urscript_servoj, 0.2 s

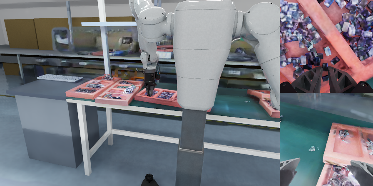R joints -111 -67 138 -113 -3 38 69, 356 -418 166, 74 28 -61, 36 -93 0, 79. L joints 149 65 -90 -105 -109 15 -6, 331 297 30, 0 0 -100, -71 -70 0, 7. Camera -859 0 464, 91 28 -32, 29 -96 0
servoj([-1.9416, -1.1613, 2.4053, -1.9675, -0.0474, 0.6646, 1.2073]) # right
rq_move(0) # right
servoj([2.6065, 1.1287, -1.5628, -1.8338, -1.9084, 0.2609, -0.1016]) # left
rq_move(232) # left

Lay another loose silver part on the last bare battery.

servoj([2.5728, 1.1359, -1.5595, -1.8221, -1.9070, 0.2821, -0.1408]) # left
rq_move(255) # left
